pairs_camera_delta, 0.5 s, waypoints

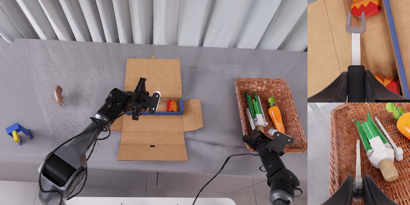R 393 114 817, 5 -54 84, 91 37 18, 11. L -31 -15 870, 31 -4 95, -21 97 10, 18. Camera 854, 0 -49 -87

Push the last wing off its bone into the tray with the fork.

R: position x=-1 y=+2 z=+3 rotation rx=-0.3 ry=-1.1 rz=+0.5 grip=-11 | L: position x=-3 y=-16 z=-33 rotation rx=-0.2 ry=-0.1 rz=-0.6 grip=-18
